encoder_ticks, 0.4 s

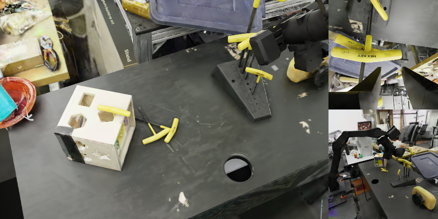R joints -27 119 117 -53 -24 149, 497 -178 254, 66 12 -75, -19 98 -1, 26. Camera 95 264 783, 51 -24 -83, -42 -91 0
1735,3397,3377,1445,1773,3747,26

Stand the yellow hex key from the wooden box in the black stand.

1996,3480,3463,1385,1807,3735,28
